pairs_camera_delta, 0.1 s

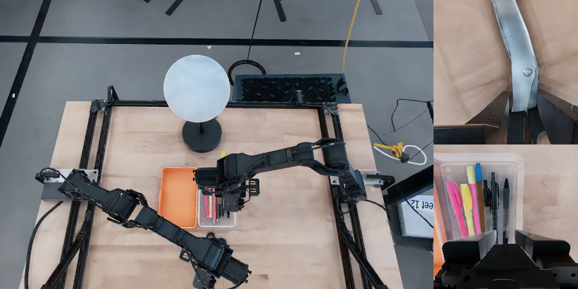R 42 163 1018, -2 42 91, 100 1 1, 26. L -20 374 971, -1 41 91, -95 -30 13, 23. Camera 1051, 1 -42 -91

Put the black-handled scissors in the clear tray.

R: position x=+37 y=-29 z=-10 grip=+10 | L: position x=+0 y=-18 z=-32 rotation rx=-0.3 ry=+0.5 rz=-0.4 grip=-23
